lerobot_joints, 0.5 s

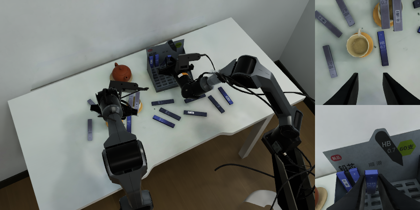R joints 48 131 -72 55 -57 -21, 511 -86 116, 97 -8 -21, -13 -97 -21, 17. L joints 0 89 -60 -6 49 23, 336 234 151, 29 -12 -95, -53 -84 -6, 31. Camera -250 365 1123, 48 -25 -84, -46 -89 0
{"right_j1.pos": 48.1, "right_j2.pos": 130.8, "right_j3.pos": -72.0, "right_j4.pos": 55.1, "right_j5.pos": -57.4, "right_j6.pos": -20.7, "right_grip.pos": 17, "left_j1.pos": 0.4, "left_j2.pos": 88.9, "left_j3.pos": -60.3, "left_j4.pos": -6.0, "left_j5.pos": 48.6, "left_j6.pos": 22.8, "left_grip.pos": 31}

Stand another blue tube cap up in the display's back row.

{"right_j1.pos": 47.2, "right_j2.pos": 132.9, "right_j3.pos": -74.9, "right_j4.pos": 53.9, "right_j5.pos": -57.8, "right_j6.pos": -19.6, "right_grip.pos": 2, "left_j1.pos": 0.1, "left_j2.pos": 87.0, "left_j3.pos": -60.3, "left_j4.pos": -5.5, "left_j5.pos": 49.8, "left_j6.pos": 22.7, "left_grip.pos": 32}
